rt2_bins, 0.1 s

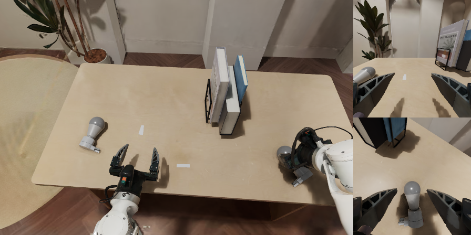R 565 -294 93, 54 12 -83, 54 -81 23, 75. L 480 196 91, 99 2 -10, 2 -100 2, 84. Camera 175 23 770, 55 10 -83, 17 -99 0

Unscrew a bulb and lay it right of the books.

0 129 126 129 127 129 128 33 128 128 128 128 128 128 1
